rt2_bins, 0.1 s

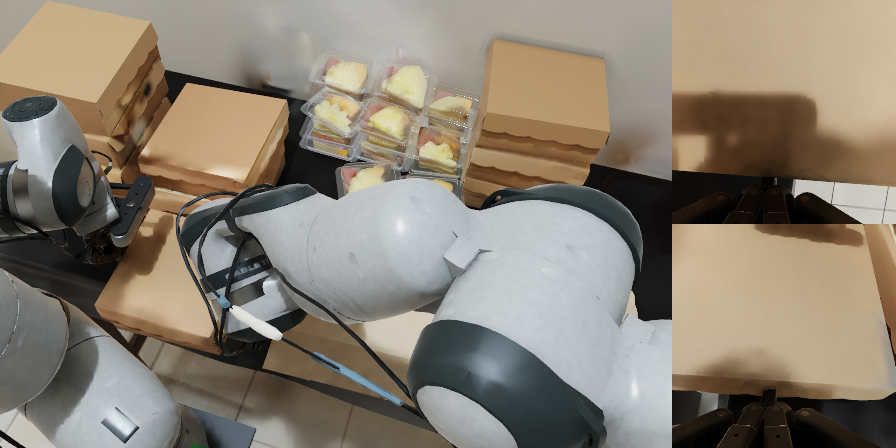R 277 279 68, 15 53 -84, 98 2 19, 0. L 273 516 82, -5 -5 -100, -99 -11 6, 0. Camera -98 -5 954, 53 16 -83, 29 -96 0

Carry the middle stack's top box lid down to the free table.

0 128 124 128 128 128 128 254 128 132 128 128 127 128 255
